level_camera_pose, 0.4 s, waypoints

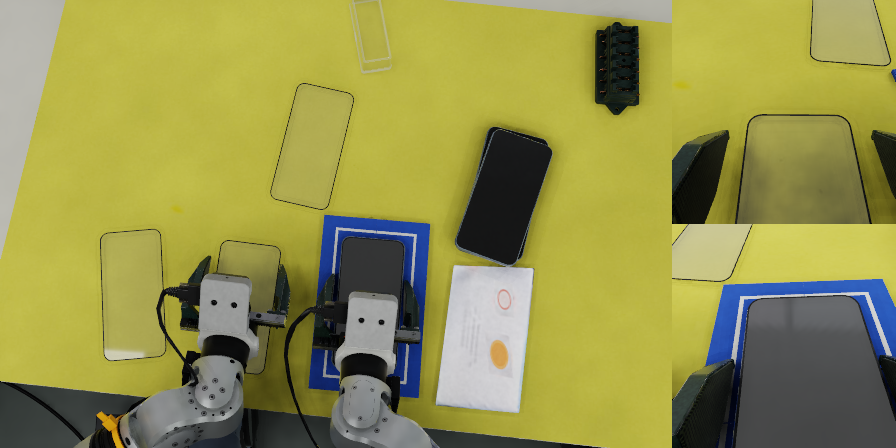R 38 958 121, 8 48 87, 100 1 -9, 79. L -103 946 139, 11 48 87, 99 0 -12, 79. Camera 976, 0 98 20, 100 0 0
R509740280508548587600501491079 L474737285511548587599500488079

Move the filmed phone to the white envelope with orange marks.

R510740280507548587600500492060 L474737285511549587599500488080
